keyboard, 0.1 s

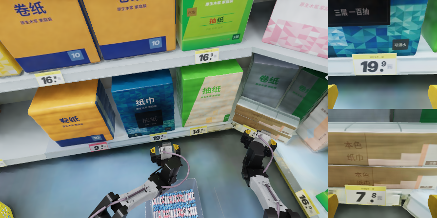R 423 825 491, 55 16 82, 83 -2 -55, 94. L -52 876 472, -15 21 97, 99 2 15, 94. Camera 936, -5 76 64, 100 6 0

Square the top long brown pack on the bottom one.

-
